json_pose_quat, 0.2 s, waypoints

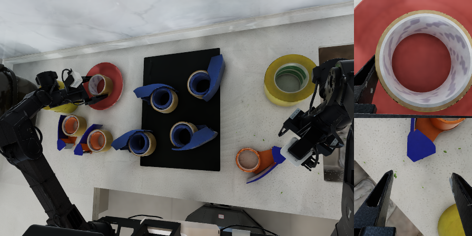R 271 -301 120, -35 35 -87, 70 71 0, 65. L 515 369 35, 38 -60 -70, -83 -55 3, 91. Camera 277 -211 719, 12 34 -93, -3 -94 -34
{"right": {"position": [0.271, -0.301, 0.120], "rotation": [0.238, -0.365, -0.895, -0.098], "gripper": 0.065}, "left": {"position": [0.515, 0.369, 0.035], "rotation": [0.194, 0.815, -0.431, 0.336], "gripper": 0.091}}

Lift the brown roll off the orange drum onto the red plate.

{"right": {"position": [0.271, -0.301, 0.119], "gripper": 0.066}, "left": {"position": [0.516, 0.369, 0.026], "rotation": [0.191, 0.812, -0.436, 0.339], "gripper": 0.050}}
